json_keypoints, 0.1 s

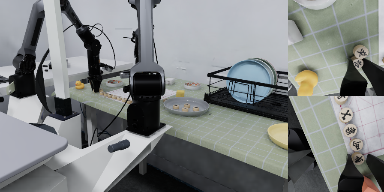R 261 -84 21, 9 18 -98, 89 -46 0, 38. L 314 223 15, 0 0 -100, -42 -91 0, 23. Camera -567 -676 372, 79 54 -30, 57 -82 0
{"right": {"points": [250.4, -105.3, 138.6, 235.6, -70.3, 21.1, 286.9, -97.1, 20.9]}, "left": {"points": [314.6, 222.2, 135.1, 305.2, 202.8, 15.1, 323.4, 242.3, 15.1]}}

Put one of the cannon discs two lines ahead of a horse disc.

{"right": {"points": [263.5, -107.1, 164.5, 248.0, -73.7, 46.7, 299.6, -101.1, 46.6]}, "left": {"points": [320.6, 209.1, 163.7, 314.4, 194.4, 43.6, 328.3, 223.9, 43.7]}}
